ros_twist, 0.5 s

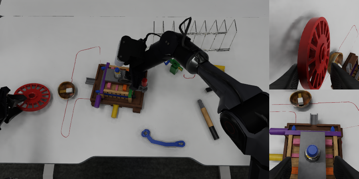R 381 36 142, 8 61 -79, 99 -13 0, 57. L 298 381 59, 57 -47 -68, 53 -41 74, 42. Camera -7 -10 853, 42 1 -91, 2 -100 -1

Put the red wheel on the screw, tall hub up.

right_twist: {linear: {x: 0.000, y: 0.000, z: 0.000}, angular: {x: 0.00, y: 0.00, z: 0.00}}
right_gripper: {position: 0.058}
left_twist: {linear: {x: 0.014, y: -0.010, z: 0.028}, angular: {x: 0.00, y: 0.00, z: 0.00}}
left_gripper: {position: 0.042}
